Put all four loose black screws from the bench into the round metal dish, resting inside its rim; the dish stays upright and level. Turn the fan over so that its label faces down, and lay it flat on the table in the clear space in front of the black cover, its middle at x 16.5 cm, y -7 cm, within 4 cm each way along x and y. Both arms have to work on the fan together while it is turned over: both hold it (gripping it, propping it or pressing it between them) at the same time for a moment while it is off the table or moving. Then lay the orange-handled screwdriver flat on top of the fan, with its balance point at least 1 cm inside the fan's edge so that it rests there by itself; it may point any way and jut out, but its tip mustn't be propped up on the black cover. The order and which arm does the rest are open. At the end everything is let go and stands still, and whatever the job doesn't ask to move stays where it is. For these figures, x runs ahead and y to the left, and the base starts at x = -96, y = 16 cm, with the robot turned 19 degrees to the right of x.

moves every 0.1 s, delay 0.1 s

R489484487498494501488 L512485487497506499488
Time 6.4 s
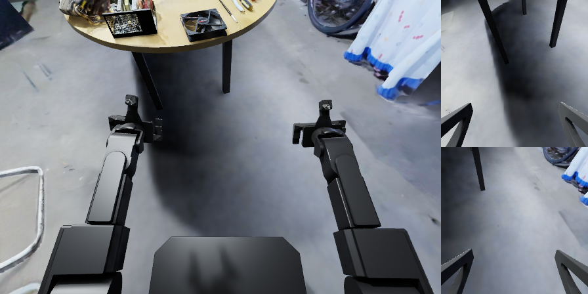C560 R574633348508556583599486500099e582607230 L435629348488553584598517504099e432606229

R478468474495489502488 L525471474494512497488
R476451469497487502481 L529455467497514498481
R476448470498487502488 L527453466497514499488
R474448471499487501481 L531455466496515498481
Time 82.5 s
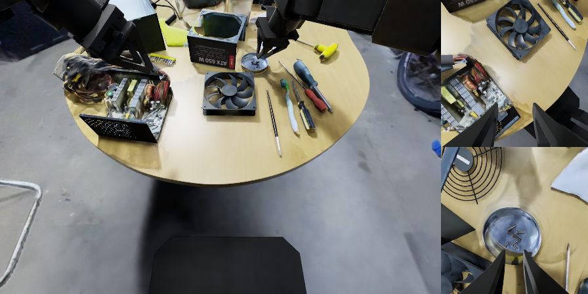C560 R531592378475595517592519533021e586521310 L465561327545588517569477431039e379521274

R522498469496497494500
R523501466495496493500
R525501468496497493506e528498487
R526501468496497494506e528499485
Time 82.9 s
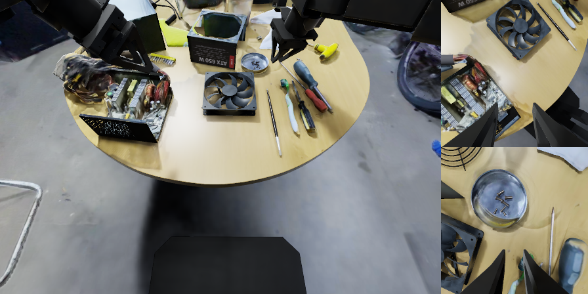C560 R541590368484598512593511535023e596517306 L465561327545588517569477431039e379521274

R523501467496498496505
R523502466495498494500
R523500467496497494500
R524499470496497494500
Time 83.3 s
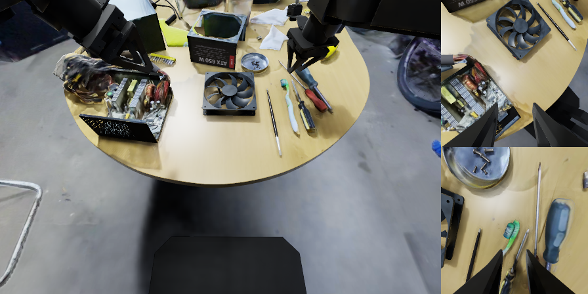C560 R550589357489599507593507536028e605516301 L465561327545588517569477431039e379521274

R517501478497498496500
R514502482498499496500
R513502481497498496500
R515502481497498496500
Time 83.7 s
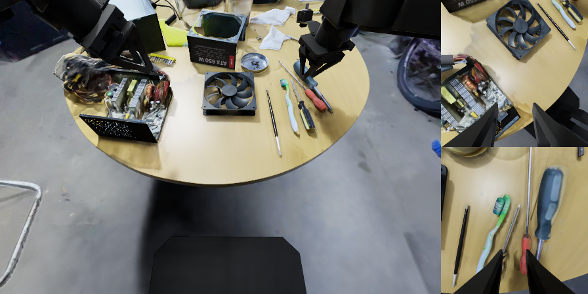C560 R555588351494600504593504537028e609513298 L465561327545588517569477431039e379521274

R515502485498499497500
R508502489
R507505491499500498505
R507507491499500498505
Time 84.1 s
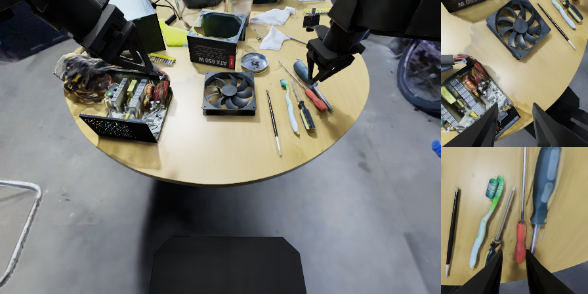C560 R559588347497600502592502538029e612512295 L465561327545588517569477431039e379521274

R508508489e502494498
R508508490498500498500e501493498
R508506490498499498500
R507507491498499498500
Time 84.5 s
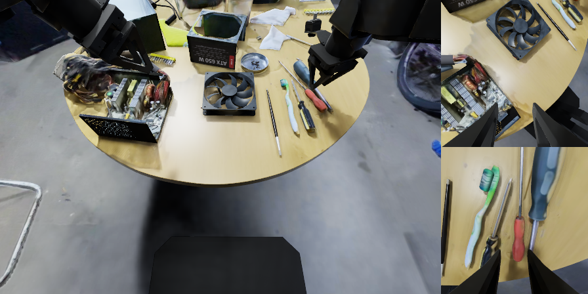C560 R560590345499600501592501539032e612511295 L465561327545588517569477431039e379521274

R507507491
R505506493
R504504494
R504504494
